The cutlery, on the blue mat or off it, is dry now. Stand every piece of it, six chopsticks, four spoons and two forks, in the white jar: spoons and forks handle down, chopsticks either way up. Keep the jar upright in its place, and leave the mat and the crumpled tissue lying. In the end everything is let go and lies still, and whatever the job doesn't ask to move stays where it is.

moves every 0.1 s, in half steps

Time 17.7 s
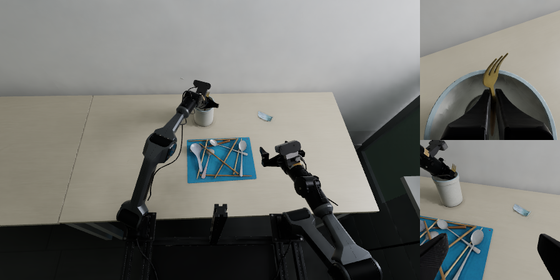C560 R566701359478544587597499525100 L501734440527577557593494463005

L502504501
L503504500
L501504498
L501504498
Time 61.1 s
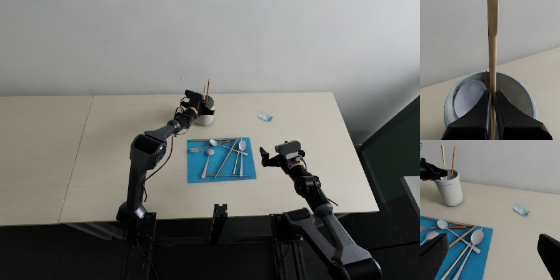C560 R566701359478544587597499525099 L498725434540541582591494459007

L500498500500500500522
L495488488500500500515
L489478475
L479468457494498501500
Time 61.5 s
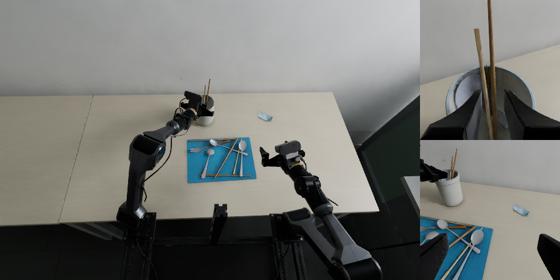C560 R566701359478544587597499525099 L497725431539543582591494460025

L472456443489498501500
L467466429473496504500
L464482421461494507500
L475508420451494509500
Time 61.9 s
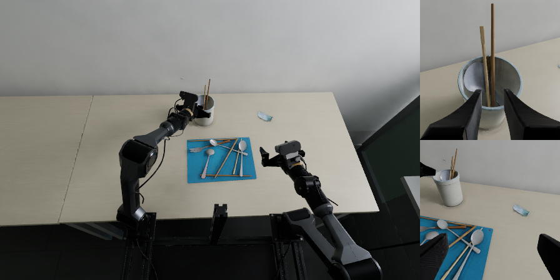C560 R566701359478544587597499525099 L492719421537553576592490463025

L489524421448496509500
L505538424449498512500
L523538425450500513500
L534536427451500512500
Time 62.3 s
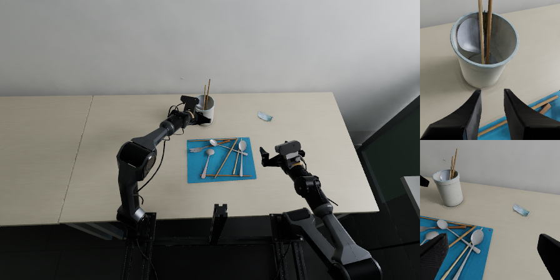C560 R566701359478544587597499525099 L492725410532575559594485468025

L538540428452502515500
L538548428452502518500
L537552424452504520500
L526536443466502516500
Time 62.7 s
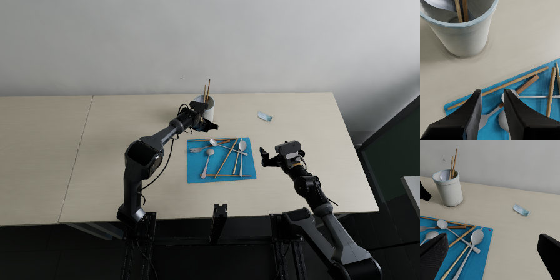C560 R566701359478544587597499525099 L499732399526589538594486470025

L523534441466502519500
L524534437462500521500
L516526449472500518500
L512528445471500520500
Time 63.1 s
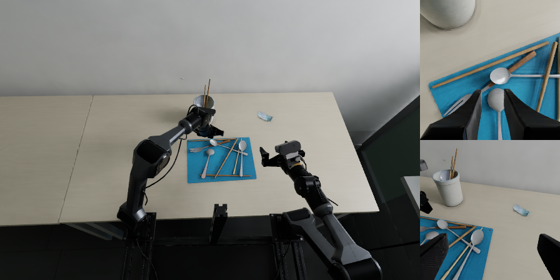C560 R566701359478544587597499525099 L503737391518596522595489471025

L510526446472500521500
L509524448474498520500
L503528458478498518500
L500530472482498516500
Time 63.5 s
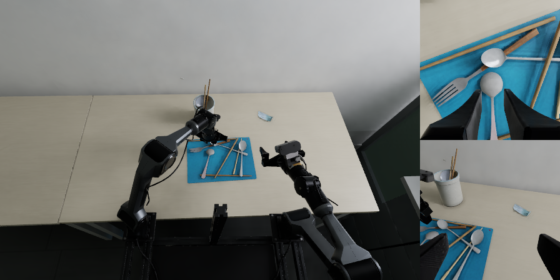C560 R566701359478544587597499525099 L505741384510599510596493472025

L495528481486496514500
L496524483487496513500
L496518483488498511500
L496514486491498511500
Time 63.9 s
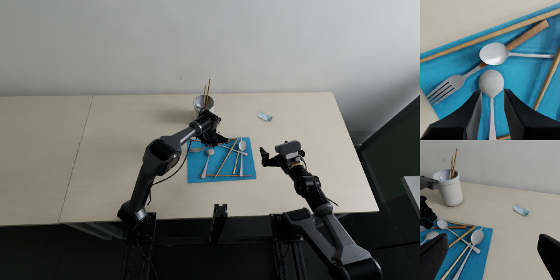C560 R566701359478544587597499525099 L506746383506600505596495474025

L496514486491498511500
L496514486491498511500
L496512486491498511500
L495506488494500508500
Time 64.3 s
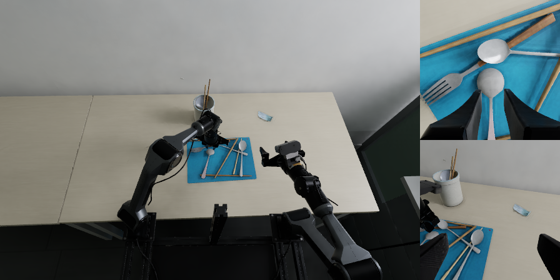C560 R566701359478544587597499525099 L506748382503600501597497475025

L495500491495500506500
L494498492498500506500
L494498492498500506500
L494498492498500506500
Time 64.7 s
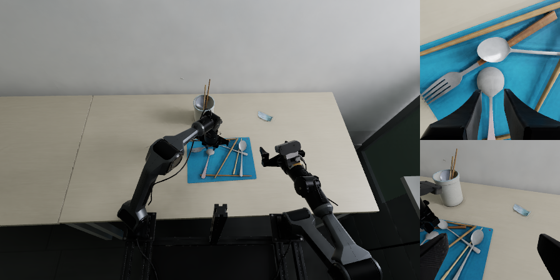C560 R566701359478544587597499525099 L506748381502600500597498475025

L495498493
L497498497
hold
hold
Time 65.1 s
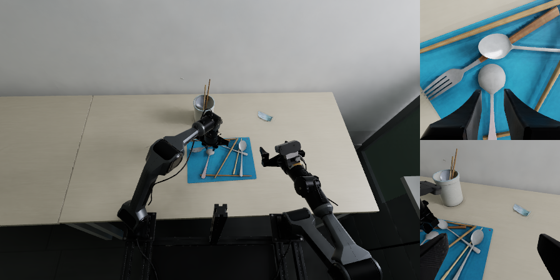C560 R566701359478544587597499525099 L505748381501600500597499475025

hold
hold
L500512500500500500533
L500522500500500500533
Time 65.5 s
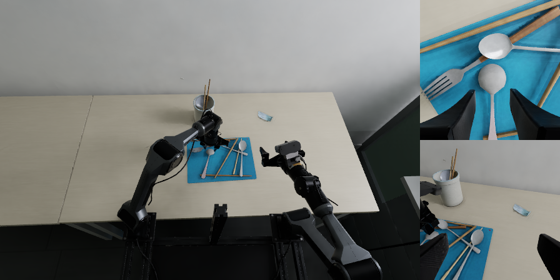C560 R566701359478544587597499525099 L505748381500600499597500475047

L501530498500500500519
L500536497
L500538500
L502534501
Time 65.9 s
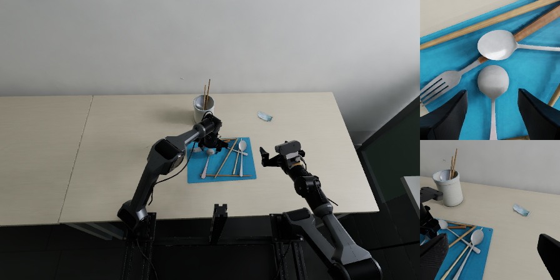C560 R566701359478544587597499525099 L505753380499600498597500475058

L502530501
L502526501
L503524503
L502524504
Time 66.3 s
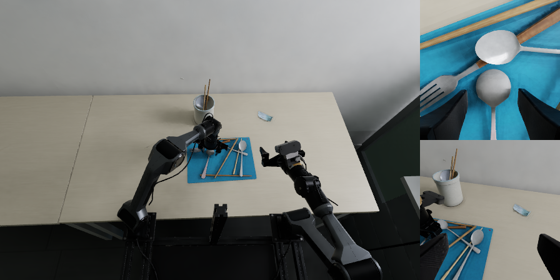C560 R566701359478544587597499525099 L505757380499600498597500475058

L500524503
L502520501
L502514501
L502508501
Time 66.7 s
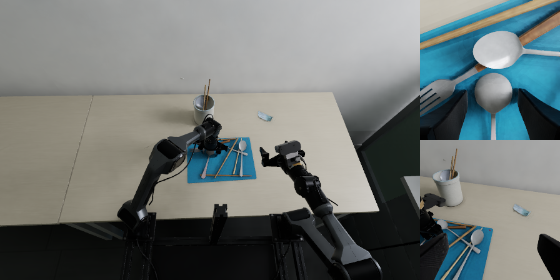C560 R566701359478544587597499525099 L505759380499600498597500475058

L502506501
L500506500
L500504503
hold
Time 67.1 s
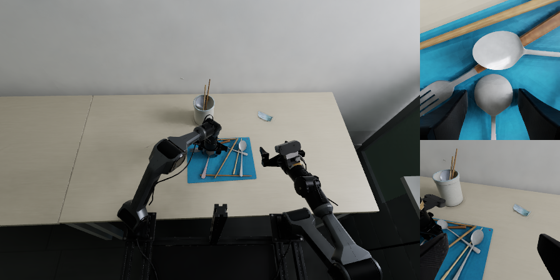C560 R566701359478544587597499525099 L505760380500600499597500475058

hold
hold
L500500500500500500460
L500500500500500500460
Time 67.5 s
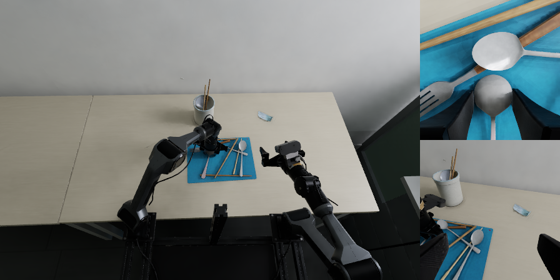C560 R566701359478544587597499525099 L505760380500600499597500475043

L500498500500500500460
L500498500500500500460
L500480500500500500460
L500460500500500500460
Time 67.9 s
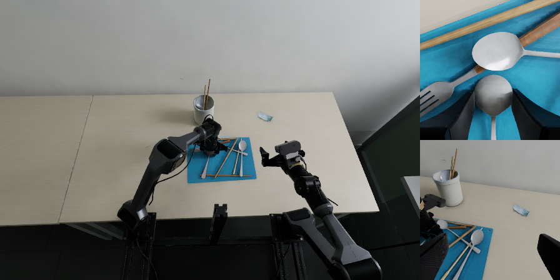C560 R566701359478544587597499525099 L505760380500600499597500475042

L500418500501500498490
L502378501504500495490
L502400501505500497490
L498438499
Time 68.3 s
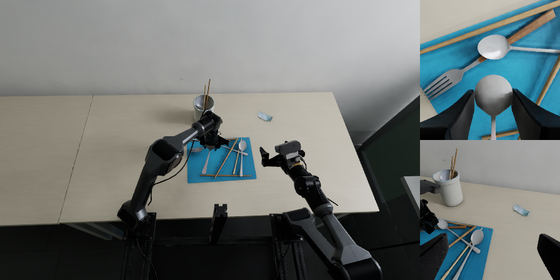C560 R566701359478544587597499525099 L506746381502600502597498475042

L497476497
L498488496
L498488496
L498488496
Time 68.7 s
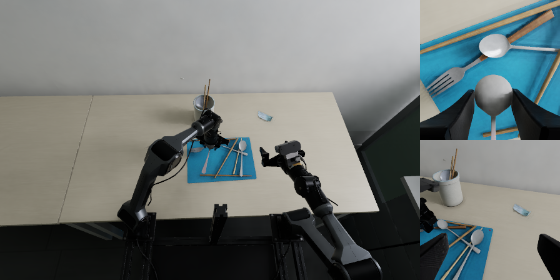C560 R566701359478544587597499525099 L505745381502600501597499475042

L498490499
L500490500
L502492501
L502496501
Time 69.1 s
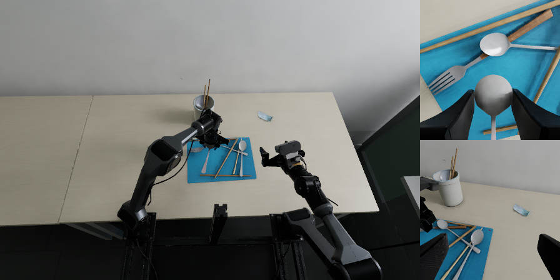C560 R566701359478544587597499525099 L505744381502600501597499475042

hold
hold
hold
L501466511512506489490
L503430521524510481490
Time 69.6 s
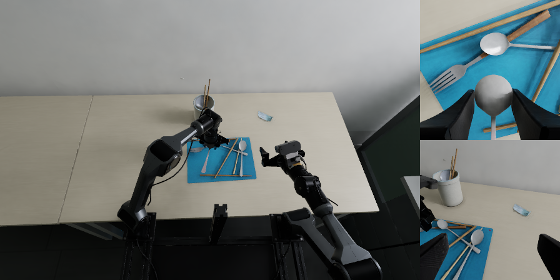C560 R566701359478544587597499525099 L505741380503600504597498474042

L501420542534512474490
L504426565543510470490
L496440577544508472490
L492444582544506474490
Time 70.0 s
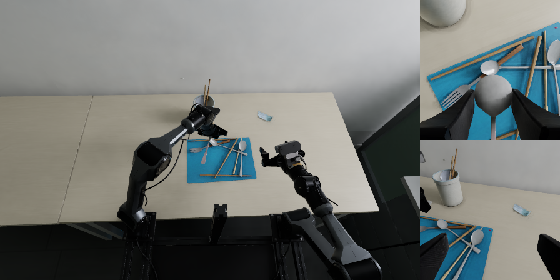C560 R566701359478544587597499525099 L506728389519595524594489468042

L490440582545506477490
L487434582546506478490
L481428580548504480490
L478424577549504481490
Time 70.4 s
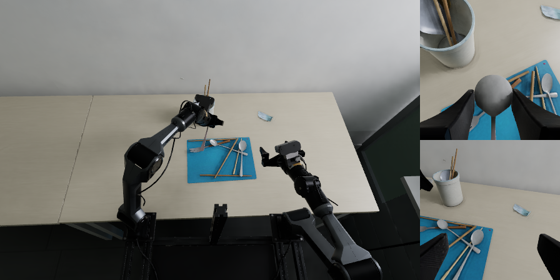C560 R566701359478544587597499525099 L504717401531584546592487462042

L473420574551502482490
L472418572552502483490
L470414568553502486490
L468412567554500488490
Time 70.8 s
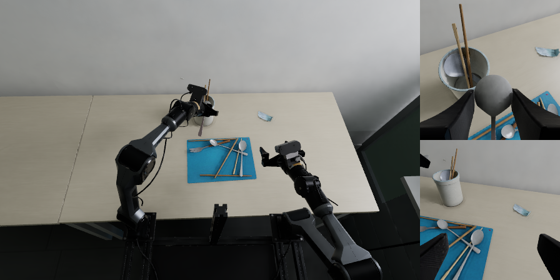C560 R566701359478544587597499525099 L500706410537568563590489459042

L469412563554500490490
L469414560554498490490
L473420561555500493490
L478426562555500493490
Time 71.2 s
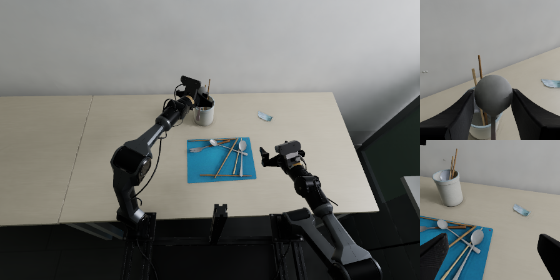C560 R566701359478544587597499525099 L496691421541543581590497456042

L496452571553500495490
L514480581551500495490
L518502569537500496490
L511534550523498498490
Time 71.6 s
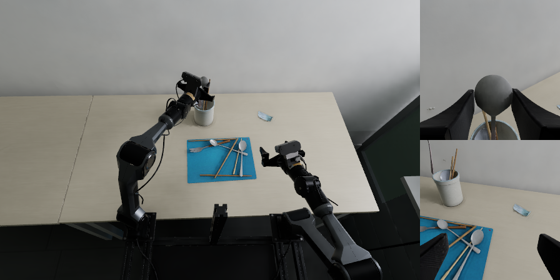C560 R566701359478544587597499525099 L498689431543523587589507455042

L503554534514498496490
L500570528509498495490
L496586517505498497490
L494594511
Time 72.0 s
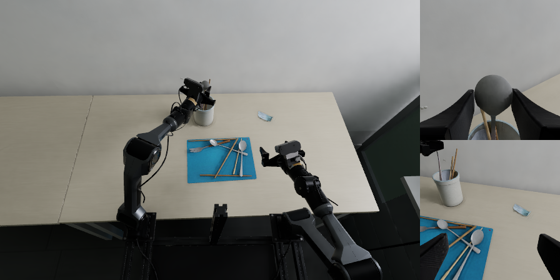C560 R566701359478544587597499525099 L499700434543519588589507455042

L491590505
L491566505
L491554505
L489544504504498498490
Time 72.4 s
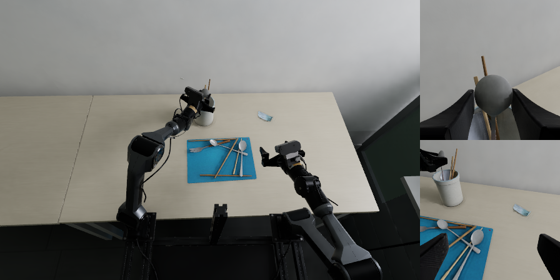C560 R566701359478544587597499525099 L499711434543520588589507455042

L489542504
L489540504
L489536504
L489530504
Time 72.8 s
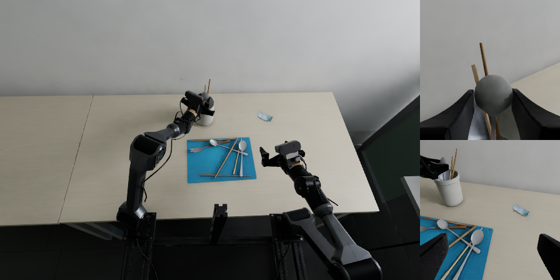C560 R566701359478544587597499525099 L499717434543519588589507455042

L489526504
L489524504
L489524504
L489526504
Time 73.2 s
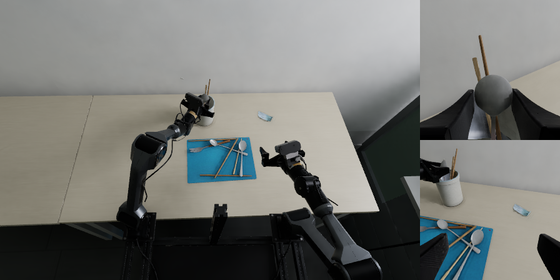C560 R566701359478544587597499525099 L499719434543519588589507455042

L489520504
L489514504
L489510504
L489508504
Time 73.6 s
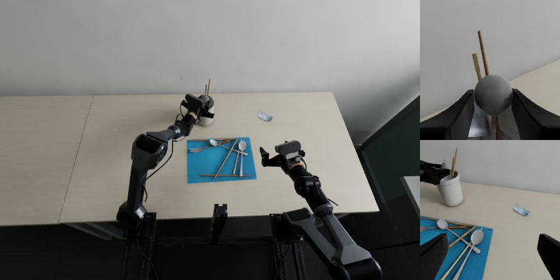C560 R566701359478544587597499525099 L498721434543519588589507455042

L489508504
L490508502
L494504501
hold
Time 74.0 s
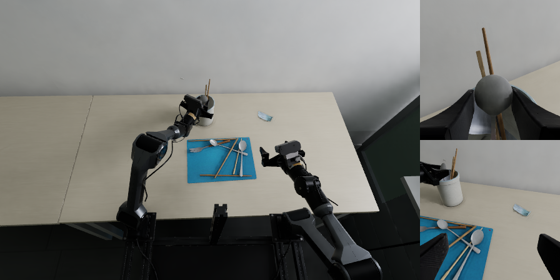C560 R566701359478544587597499525099 L497722434542518589590507456042

hold
hold
L500500500500500500514
L500500500500500500514
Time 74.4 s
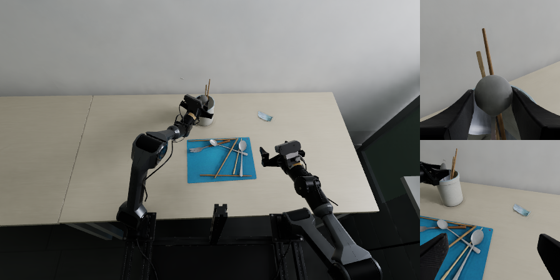C560 R566701359478544587597499525099 L497722434542518589590507456048

L495494488500500500512
L488488474
L478480454492498501500
L473468442486498501500
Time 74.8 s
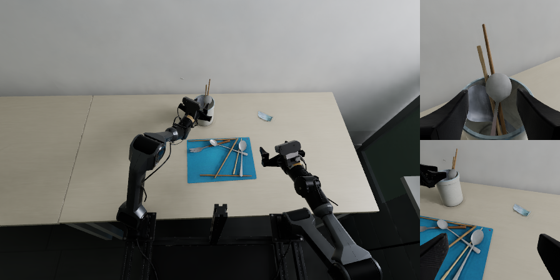C560 R566701359478544587597499525099 L495721429542521588590507456055

L472472433472498503500
L472488427461496504500
L491512433452498508500
L510528438450502508500
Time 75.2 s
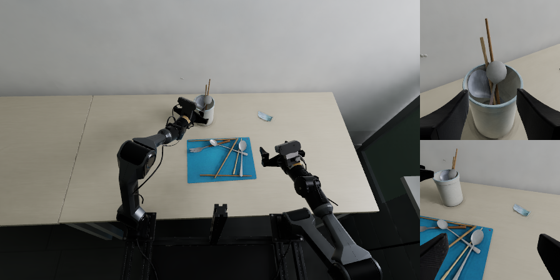C560 R566701359478544587597499525099 L491719419540538584590501457055

L537542442448504509500
L557542446450508511500
L570538449453510513500
L575540450456510513500
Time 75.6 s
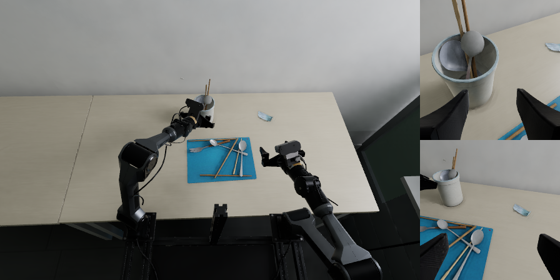C560 R566701359478544587597499525099 L499724411540560569589493454055

L553538461466506513500
L551540459469508516500
L557540456466508516500
L553534458470508514500
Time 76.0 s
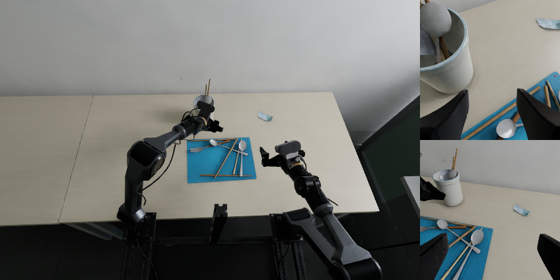C560 R566701359478544587597499525099 L508730405538574556587492452055

L555534449469508516500
L557536443468508517500
L553532445470506517500
L551534438469506519500
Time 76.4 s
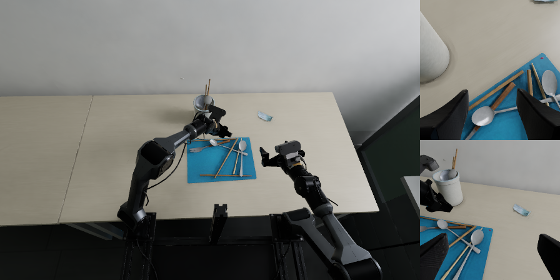C560 R566701359478544587597499525099 L517735398533584543586492449055

L547534433467506522500
L541530438471506520500
L535530433471504523500
L532528433473504524500
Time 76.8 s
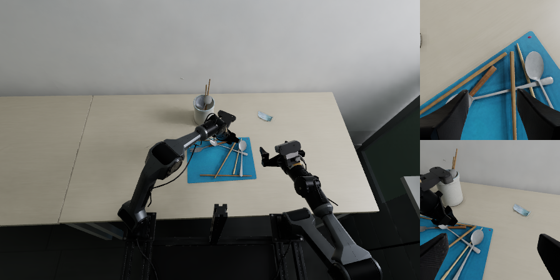C560 R566701359478544587597499525099 L524740390525592529585493448055

L528526435474504522500
L517518451480502518500
L508522462484500516500
L504526473486500514500
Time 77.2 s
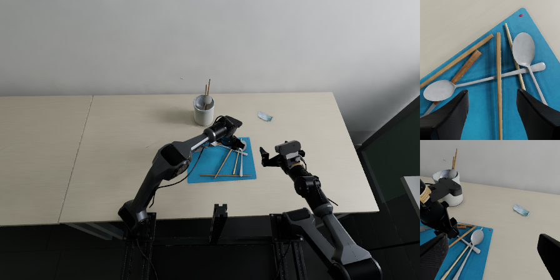C560 R566701359478544587597499525099 L527744384518596521585496448055

L503528474487500513500
L502524476490500512500
L501518477491500511500
L501514480491500511500
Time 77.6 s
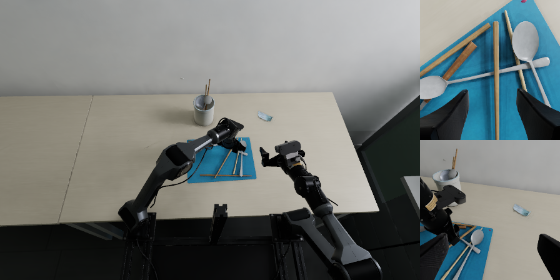C560 R566701359478544587597499525099 L528748381512598516586497449055

L500514482491500511500
L500514482491500511500
L500514482492502509500
L498508483494502508500
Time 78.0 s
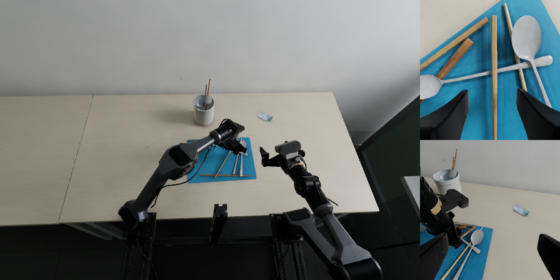C560 R566701359478544587597499525099 L529751380509599513586499450055

L499502486495502506500
L499498489496502505500
L499498489
L499498489
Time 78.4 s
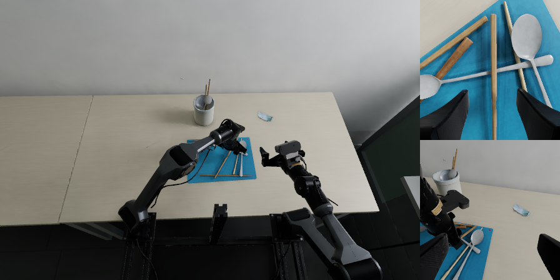C560 R566701359478544587597499525099 L529751380509599513586499450055

L499498489
L499500489
L499500492
hold
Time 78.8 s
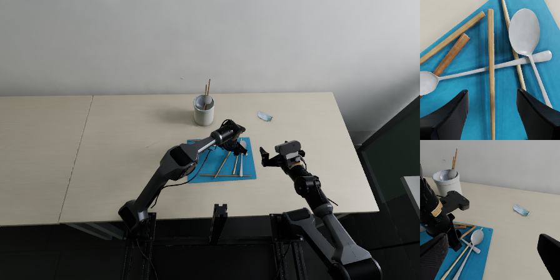C560 R566701359478544587597499525099 L529751379508599512586499449055

hold
hold
hold
L498514499500500500467
L497524497499498502467
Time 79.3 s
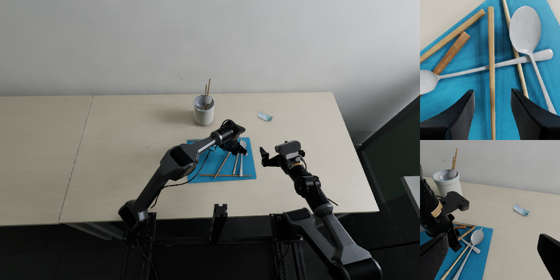C560 R566701359478544587597499525099 L528752378507599511586500449033

L498528496499498502481
L500528500
L503526503
L505524504
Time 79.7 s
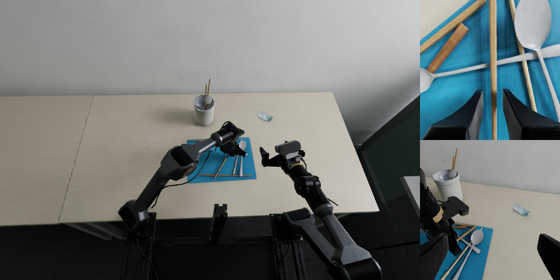C560 R566701359478544587597499525099 L527755378505599510586500449023

L505522504
L505522504
L505522504
L505516504
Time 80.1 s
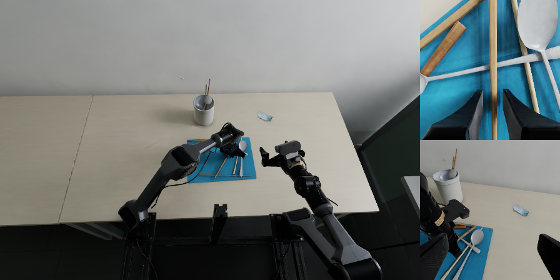C560 R566701359478544587597499525099 L527758377505599510586500450023

L505510504
L505506504
L505506504
L503504503
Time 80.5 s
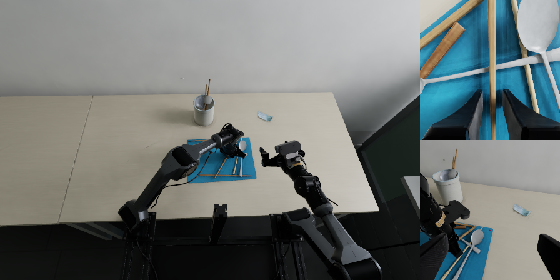C560 R566701359478544587597499525099 L528759378506599510586500450023

hold
hold
hold
L499500502500500500477
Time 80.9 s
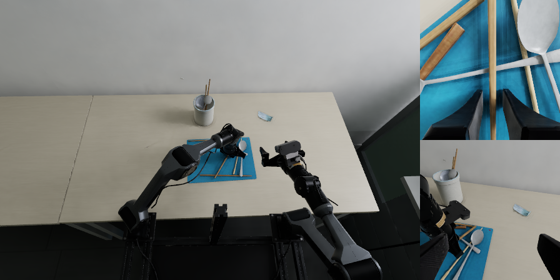C560 R566701359478544587597499525099 L528759378506599511587500450016

L499500502500500500477
L500500500500500500491
L500498500500500500495
L500480500500500500495
L500460500500500500495
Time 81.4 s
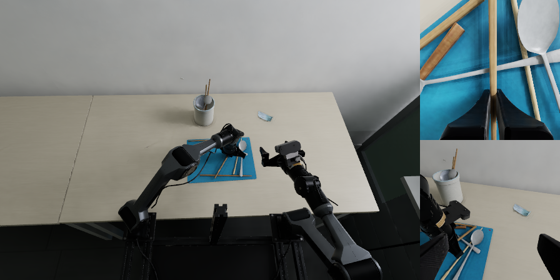C560 R566701359478544587597499525099 L528759378506599511587500450006

L500418500503500497495
L500378500505500494495
L502396501505500494495
L502434501
